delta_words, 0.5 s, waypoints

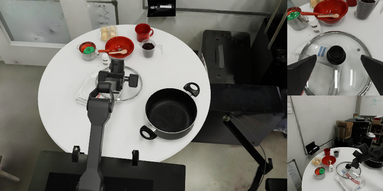R -121 1153 852, 0 72 70, 99 8 -8, 86. Camera 1266, 0 84 54, 100 0 0

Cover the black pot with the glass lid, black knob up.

R left 3 down 21 away 13 tipleft 1
